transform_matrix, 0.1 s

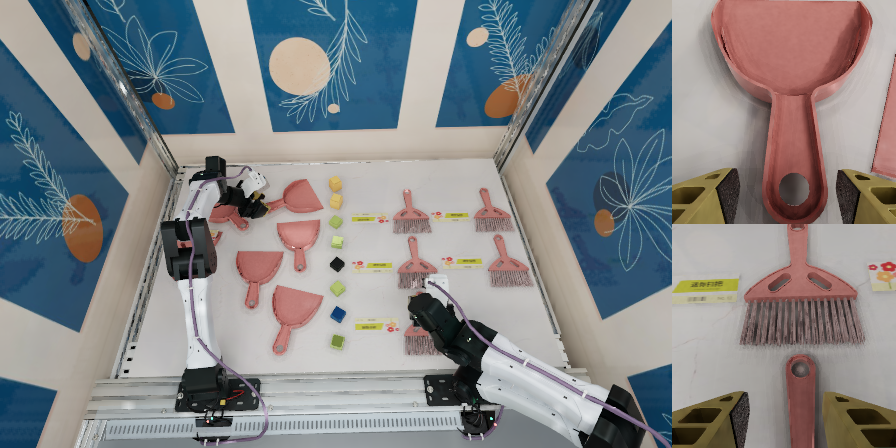R 203 -216 82, 74 2 -67, -1 -100 -3, 37. L 551 233 45, 28 -66 -70, -90 -43 3, 50. Camera -140 6 974, 55 0 -84, -2 -100 -1
right matrix: 0.668 -0.007 0.744 0.203 -0.030 -0.999 0.017 -0.216 0.743 -0.033 -0.668 0.082; gripper: 0.037
left matrix: 0.322 -0.903 0.284 0.551 -0.622 -0.428 -0.656 0.233 0.714 0.034 -0.699 0.045; gripper: 0.050

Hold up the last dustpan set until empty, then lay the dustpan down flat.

right matrix: 0.748 0.109 0.654 0.209 0.082 -0.994 0.072 -0.205 0.658 -0.001 -0.753 0.099; gripper: 0.038
left matrix: 0.359 -0.866 0.349 0.533 -0.589 -0.500 -0.635 0.251 0.724 0.022 -0.689 0.080
